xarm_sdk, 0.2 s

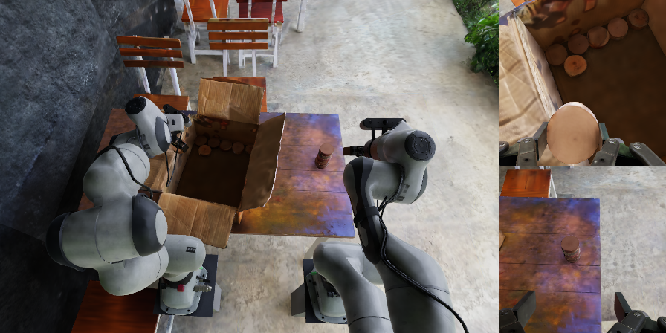R 356 -338 399, 50 -1 -87, 3 -100 3, 87. L 456 337 238, 22 -15 -96, -55 -83 0, 58. Camera -188 20 1242, 49 2 -87, 5 -100 0
right.set_servo_cartesian([355.9, -338.3, 398.9, 178.3, -29.8, 2.5])
right.set_gripper_position(846)
left.set_servo_cartesian([455.6, 336.8, 238.1, -180.0, -15.3, -33.7])
left.set_gripper_position(563)

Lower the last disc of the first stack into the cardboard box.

left.set_servo_cartesian([455.2, 297.6, 224.8, -179.8, -15.6, -33.2])
left.set_gripper_position(388)
